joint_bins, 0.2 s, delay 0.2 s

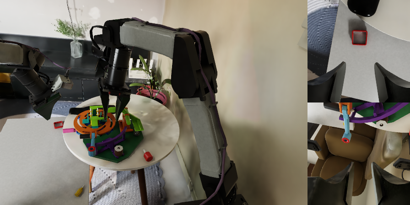R joints 36 120 115 -88 -16 31, 254 -47 162, -20 19 -96, 5 -98 -21, 30. L joints -11 132 106 -51 22 60, 465 182 30, 13 -41 -90, -96 -28 -1, 51. Camera -269 -20 560, 80 -24 -55, -21 -97 11

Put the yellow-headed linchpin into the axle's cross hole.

139 132 132 126 136 112 91 128 128 128 128 129 128 152
